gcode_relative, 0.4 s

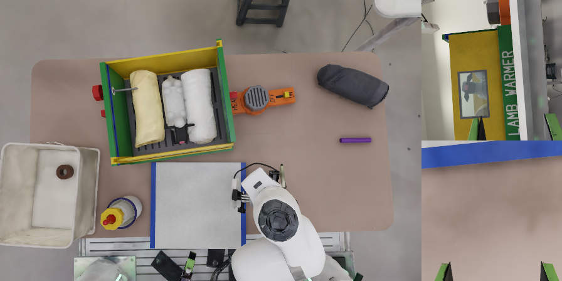R 335 -184 62, 1 -19 -98, 100 -8 2, 72. L 120 68 17, 95 -31 0, 0 -1 -100, 50. Camera 451 -5 845, 6 1 -100, -2 -100 -1

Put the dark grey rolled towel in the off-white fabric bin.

T1 G91 G1 X32.8 Y-31.9 Z8.1 A3.1 B-1.0 C-2.1 S72.2
T2 G91 G1 X15.6 Y-8.2 Z-8.3 A0.6 B-0.5 C-0.3 S49.8
